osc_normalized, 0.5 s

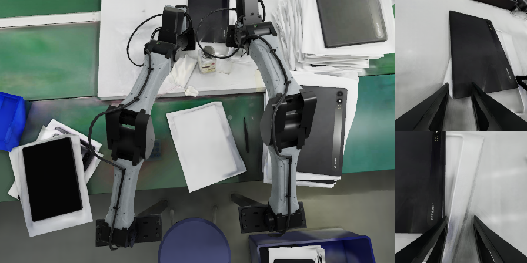R 622 -183 46, 55 -3 -84, -13 -99 -6, 45. L 640 -6 50, 65 -32 -68, -20 -95 25, 40. Camera 145 1 766, 20 -2 -98, -8 -100 0

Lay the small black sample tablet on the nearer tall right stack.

[0.024, 0.059, -0.001, 0.025, 0.000, 0.001, 0.07, 0.001, -0.148, 0.004, -0.028, 0.009, 0.007, 0.10]
